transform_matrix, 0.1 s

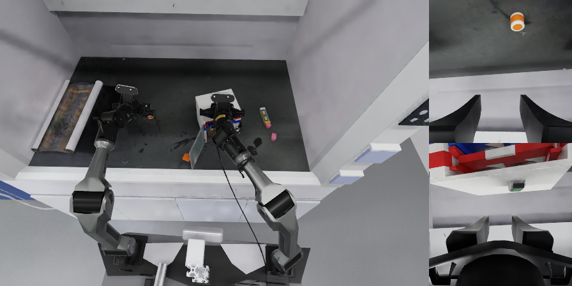R 512 -35 235, 92 8 -38, -7 100 4, 31. L 511 285 201, 79 -11 -60, 15 99 1, 46. Camera -86 -37 940, 51 2 -86, 6 -100 1
right matrix: -0.383 -0.070 0.921 0.512 0.013 0.997 0.082 -0.035 -0.924 0.043 -0.381 0.235; gripper: 0.031
left matrix: -0.589 0.145 0.795 0.511 0.098 0.989 -0.108 0.285 -0.802 0.014 -0.597 0.201; gripper: 0.046

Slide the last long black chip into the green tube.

right matrix: -0.367 -0.028 0.930 0.510 -0.004 1.000 0.028 -0.049 -0.930 0.006 -0.367 0.243; gripper: 0.032
left matrix: -0.540 0.136 0.830 0.521 0.056 0.991 -0.126 0.292 -0.840 -0.022 -0.543 0.205
